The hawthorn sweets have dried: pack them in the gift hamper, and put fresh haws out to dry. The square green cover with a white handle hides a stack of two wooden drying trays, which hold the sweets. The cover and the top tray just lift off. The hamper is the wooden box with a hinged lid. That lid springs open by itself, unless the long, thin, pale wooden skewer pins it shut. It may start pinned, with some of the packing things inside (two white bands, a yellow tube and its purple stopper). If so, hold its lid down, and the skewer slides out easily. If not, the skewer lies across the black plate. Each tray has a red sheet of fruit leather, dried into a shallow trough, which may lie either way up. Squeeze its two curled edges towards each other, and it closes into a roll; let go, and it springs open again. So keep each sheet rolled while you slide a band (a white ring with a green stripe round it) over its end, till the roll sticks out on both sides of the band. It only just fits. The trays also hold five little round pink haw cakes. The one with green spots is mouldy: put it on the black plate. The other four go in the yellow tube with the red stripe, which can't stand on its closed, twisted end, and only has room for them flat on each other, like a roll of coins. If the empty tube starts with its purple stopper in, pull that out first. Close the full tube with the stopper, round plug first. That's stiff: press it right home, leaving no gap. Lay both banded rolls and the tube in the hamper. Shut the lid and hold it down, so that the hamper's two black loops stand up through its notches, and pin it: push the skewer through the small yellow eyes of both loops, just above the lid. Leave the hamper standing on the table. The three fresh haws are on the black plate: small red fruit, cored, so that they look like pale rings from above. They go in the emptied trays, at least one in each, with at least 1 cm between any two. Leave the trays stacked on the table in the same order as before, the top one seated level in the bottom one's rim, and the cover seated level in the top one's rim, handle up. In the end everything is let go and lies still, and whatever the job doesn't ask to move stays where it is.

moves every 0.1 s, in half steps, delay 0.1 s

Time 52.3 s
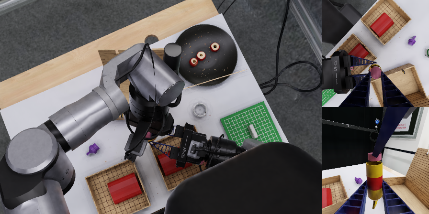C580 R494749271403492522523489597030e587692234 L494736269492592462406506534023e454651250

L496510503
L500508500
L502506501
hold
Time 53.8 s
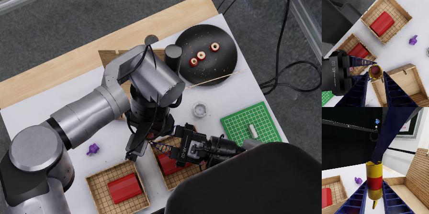C580 R494749271403492522523489597030e589692234 L494738269492592462406506534033e455650251

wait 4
R540500509498500499490
R582500519495502497490
R622504530491502496490 L520506492511512492500
R635500534490502497490 L538512483523522485500
R634502536491502496490 L571546466530534479500
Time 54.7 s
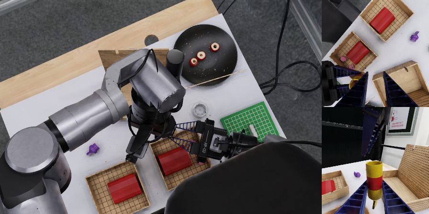C580 R512748275403494523523494597030e598690234 L496739269493595469408506539033e453651250

R623504531492502494490 L593580457534540477500
R595504525496502496490 L606594446532540476500
R570504517496502498490 L603594446535540475500
R534502508 L598588448532538476500
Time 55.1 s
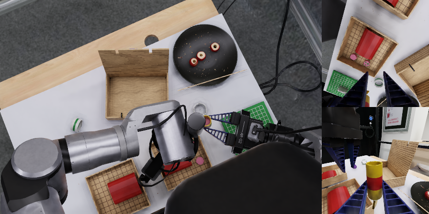C580 R534749281403498524524498597030e609686238 L515755264505600497423506564033e452660244

R513502506e512494508 L589582448528534480500e524582443
R503500504e510494507 L566562462521526486500e520572443
L546548467513518488500
L522524487507508495500
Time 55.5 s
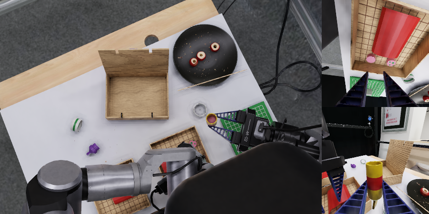C580 R537749282403498525525499597030e610685240 L531769256519597514440500580033e456673235

L505510489
hold
hold
hold
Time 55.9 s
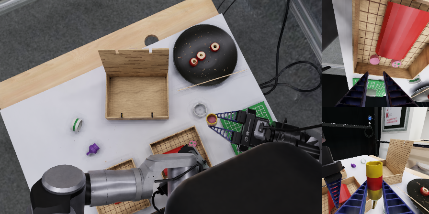C580 R537749282403498524525498597030e610685240 L533771255521597515442500581033e457676232

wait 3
L499512497
L497522496
L498532495
L499538497e512528468
L499532497e508528466
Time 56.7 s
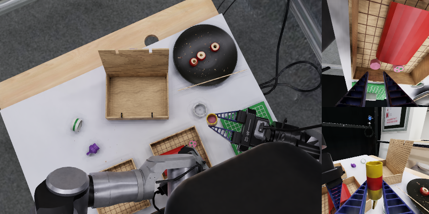C580 R537749282403498524525498597030e610685240 L533776255521597515443499582033e458677231

L498520499
L501508503498500499478
L501502503500500500478
L501498503500500500488
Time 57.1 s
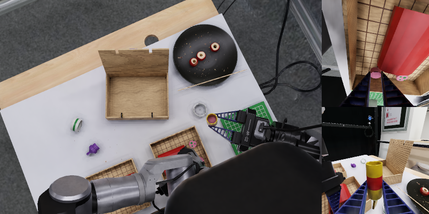C580 R537749282403498524525498597030e610685240 L532780254521597515442500582023e459681227

L501498503500500500488
L501498503500500500488
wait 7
L497464501499500497490
L493428501496500494490
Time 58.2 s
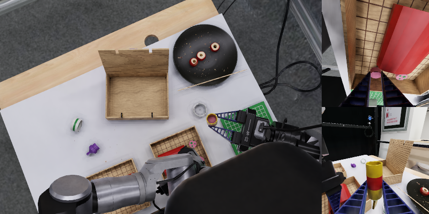C580 R537749282403498524525498597030e610685240 L533779254521597514442501582023e458680228

L468412511500500491490
L443410516504500493490e415466482
L437412522503498495490e420462480
L451412527500498491490
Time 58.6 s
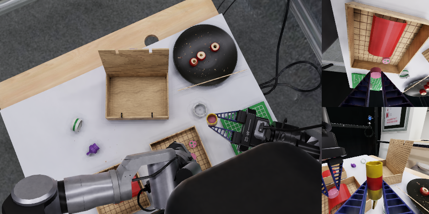C580 R537749282403498524525498597030e610685240 L524762256525596514442503582023e445672228

L480418544501500494490
L508426555503500495490
L541432565501502494490e524486537
L554436572e543494544
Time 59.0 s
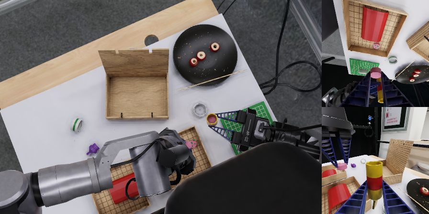C580 R537749282403498524525498597030e610685240 L522745265529595513443506582023e439664232

L563438576501498494490
L561444575503498495490
L541474552
L525500530501500498490
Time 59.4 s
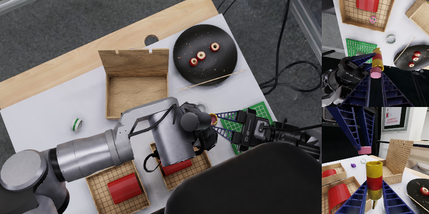C580 R537749282403498524524498597030e610685240 L534734279533593514443508582023e448662241

L508516511
L503514504
L498510499
L499506497
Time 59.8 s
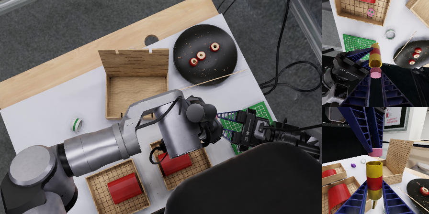C580 R537749282403498524524498597030e610685240 L537735282533593514443508582023e452662243

L499504497
L499504497
L499504497
L499504497
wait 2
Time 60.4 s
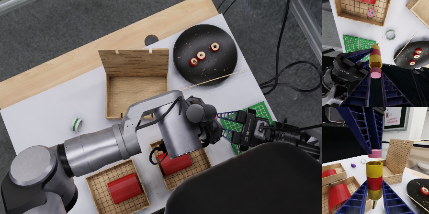C580 R537749282403498524524498597030e610685240 L536735282533593514443508582023e452662242

hold
L500504500499500497490
L500508500
L496512498
L496508498
L497508501
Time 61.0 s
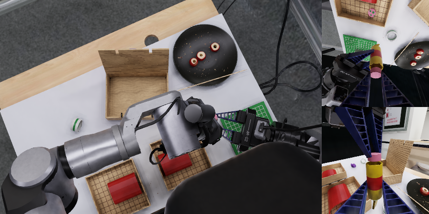C580 R537749282403498524524498597030e610685240 L537737282535593513443509582023e452663242

L499510502
L500510500
L501506498
hold
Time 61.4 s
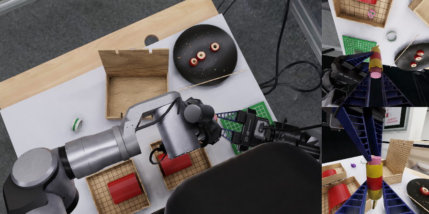C580 R537749282403498524525498597030e610685240 L537739282534593514443509581023e452664241

hold
L500500500501500498514
L500500500501500498510
L498500499500500500506
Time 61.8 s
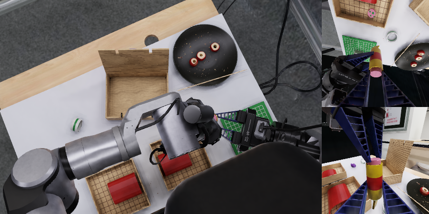C580 R537749282403498525525498597030e610685240 L537739282535593514443510581030e452664241

hold
hold
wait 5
L487492498513526502500
L475484496525554504500
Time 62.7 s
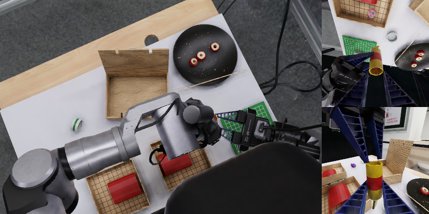C580 R537749282403498525525498597030e610685240 L536739281535592514446508584033e451664241

L459496493526558506488
L454512490523556507488
L445524486520552510493e462490478
L437526486519550512500e463494475
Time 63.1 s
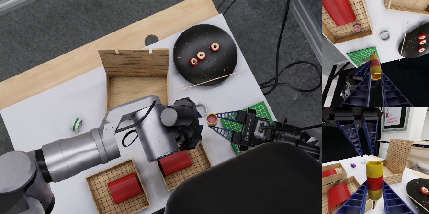C580 R537749282403498525525498597030e610685240 L528739280537592515487489598022e442658239

R479500501520496483490 L439526483518548509500
R462500501538494465490 L438526485520548510500
R447492503540494464490 L437528482519548512500
R437490504539494466490 L437526484518548509500
